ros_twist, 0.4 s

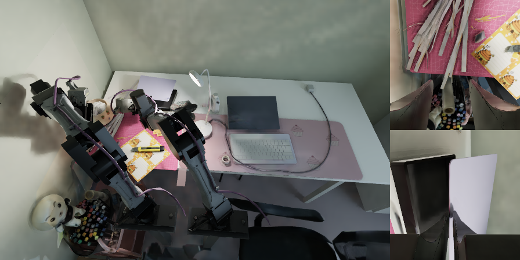R 505 231 94, 79 45 -41, 49 -7 87, 4. L 262 400 175, 45 3 -89, 9 -100 1, 43. Camera -163 -49 856, 55 4 -83, 8 -100 1

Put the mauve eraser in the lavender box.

right_twist: {linear: {x: 0.001, y: 0.000, z: 0.003}, angular: {x: 0.01, y: 0.00, z: -0.01}}
right_gripper: {position: 0.000}
left_twist: {linear: {x: 0.000, y: 0.000, z: 0.000}, angular: {x: 0.00, y: 0.00, z: 0.00}}
left_gripper: {position: 0.043}
